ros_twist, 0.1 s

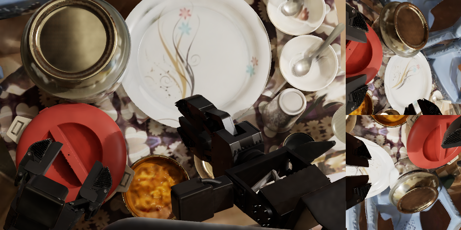R 320 -23 173, 62 42 -66, 74 -4 67, 14. L 284 150 176, 69 -35 -64, -56 -82 -15, 57. Camera 154 23 951, 22 -3 -98, -16 -99 0

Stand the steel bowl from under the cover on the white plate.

right_twist: {linear: {x: -0.151, y: -0.171, z: -0.027}, angular: {x: 0.20, y: 0.53, z: -0.74}}
right_gripper: {position: 0.007}
left_twist: {linear: {x: 0.023, y: -0.131, z: -0.014}, angular: {x: 0.35, y: 0.03, z: -0.76}}
left_gripper: {position: 0.043}
